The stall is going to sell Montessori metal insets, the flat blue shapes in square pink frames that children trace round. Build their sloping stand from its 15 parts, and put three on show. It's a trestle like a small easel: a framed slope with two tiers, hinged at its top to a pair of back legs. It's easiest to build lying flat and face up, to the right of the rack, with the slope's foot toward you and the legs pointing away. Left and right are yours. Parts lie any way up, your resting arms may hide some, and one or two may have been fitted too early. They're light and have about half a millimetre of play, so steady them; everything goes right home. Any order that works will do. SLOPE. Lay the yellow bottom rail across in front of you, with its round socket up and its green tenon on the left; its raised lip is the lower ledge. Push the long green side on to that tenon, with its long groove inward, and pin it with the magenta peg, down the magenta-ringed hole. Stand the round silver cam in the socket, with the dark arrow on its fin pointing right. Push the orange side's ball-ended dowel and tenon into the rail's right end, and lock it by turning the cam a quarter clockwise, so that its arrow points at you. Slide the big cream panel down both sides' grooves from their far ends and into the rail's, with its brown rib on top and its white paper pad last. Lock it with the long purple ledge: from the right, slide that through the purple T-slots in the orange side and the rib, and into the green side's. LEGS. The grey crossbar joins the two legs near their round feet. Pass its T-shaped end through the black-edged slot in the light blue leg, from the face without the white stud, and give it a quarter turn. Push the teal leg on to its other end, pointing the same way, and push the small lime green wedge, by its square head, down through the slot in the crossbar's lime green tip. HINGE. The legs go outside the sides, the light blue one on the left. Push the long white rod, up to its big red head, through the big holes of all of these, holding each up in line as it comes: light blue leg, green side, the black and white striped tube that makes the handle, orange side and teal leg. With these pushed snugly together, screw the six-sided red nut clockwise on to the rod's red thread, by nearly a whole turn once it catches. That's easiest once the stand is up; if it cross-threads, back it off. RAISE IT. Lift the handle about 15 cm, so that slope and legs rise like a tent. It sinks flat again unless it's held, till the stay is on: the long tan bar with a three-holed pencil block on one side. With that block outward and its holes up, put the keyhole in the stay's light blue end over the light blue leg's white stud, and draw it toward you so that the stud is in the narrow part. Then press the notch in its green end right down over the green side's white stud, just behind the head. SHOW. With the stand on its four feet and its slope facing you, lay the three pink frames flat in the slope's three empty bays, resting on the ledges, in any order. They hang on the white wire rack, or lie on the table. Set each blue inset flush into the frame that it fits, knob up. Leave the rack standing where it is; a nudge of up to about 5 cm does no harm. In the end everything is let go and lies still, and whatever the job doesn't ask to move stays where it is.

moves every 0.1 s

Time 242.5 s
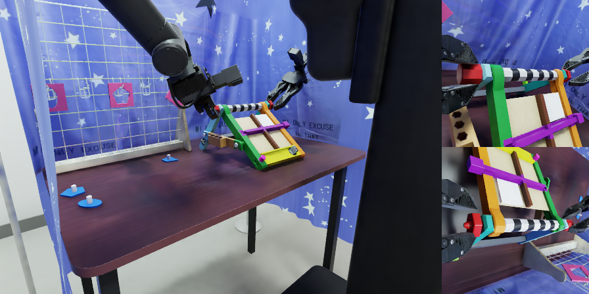C516 R549528509434568469440478577035e662449497 L492526468520535591531586460032e446438367

R499496500458500468490e382402575 L500501499523499518490
R500495499453499463490e364398578 L500501500522499517490
R501494498449498459490e347397578 L500501499521500516490
R501492497449497459490e338396574 L500502499519500515490
R503490498451495458490e333399567 L501502499518500513490
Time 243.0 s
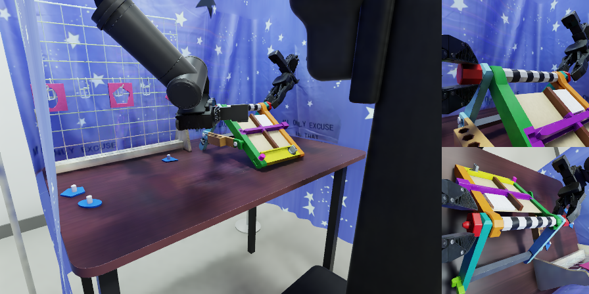C516 R547529508451563440443529577035e649453506 L491525468513502599503600497032e447453376

R505490499456495460490e337405556 L502502499515500511490
R506490502461495462490e343414545 L503502500512500509490
R506491509471496467490e358421534 L506502501508501506490
R507491517480496471490e375430523 L509502501505502503490
R500500500500500500490 L500500500500500500490
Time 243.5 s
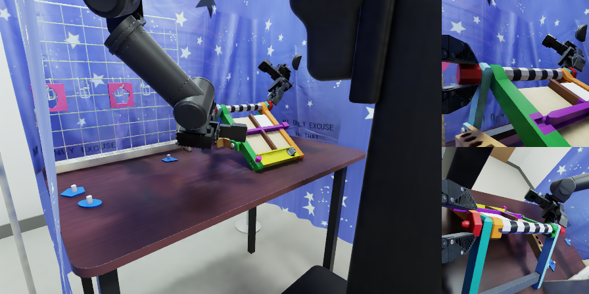C516 R548528505462549421447558562036e634450515 L490526468513487598489598514032e450462380

R500500500500500500490 L500500500500500500490
R505495497495502499490 L503501500
R504498498497500499490 L502501499
R502499499e504506497
Re503506498
